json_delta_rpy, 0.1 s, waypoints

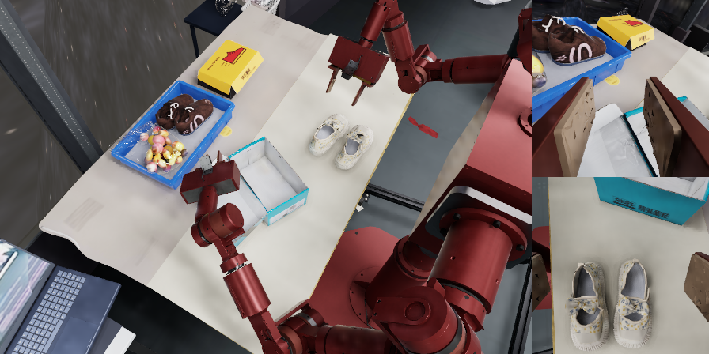R 399 -173 253, 4 55 -83, 100 -7 0, 74. L 607 163 187, 53 -78 -34, -73 -62 29, 26. Camera 159 593 1062, 29 -44 -85, -84 -54 -1

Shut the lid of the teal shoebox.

{"right": {"position": {"x": 1.6, "y": 0.1, "z": 2.3}, "rotation": {"roll": 0.0, "pitch": -0.4, "yaw": 0.4}}, "left": {"position": {"x": 13.8, "y": 81.2, "z": -73.6}, "rotation": {"roll": -9.8, "pitch": 14.8, "yaw": 17.7}, "grip": 0.36}}
